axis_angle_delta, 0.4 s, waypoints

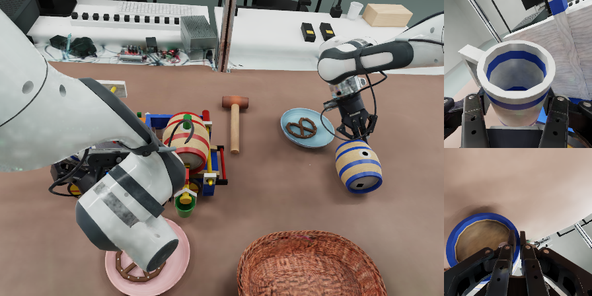R 487 -411 80, -64 -39 -65, 13 -90 42, 7. L 351 430 189, 76 63 -17, 49 -72 -49, 56. Camera -107 182 745, 65 -14 -75, -9 -99 10

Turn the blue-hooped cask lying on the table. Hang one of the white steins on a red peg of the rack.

right position: 0.2 -0.8 0.3; rotation: 0.06 0.34 0.94 3.0; gripper: 0.0
left position: 0.2 -0.2 0.1; rotation: 0.94 -0.20 -0.26 0.6; gripper: 1.6
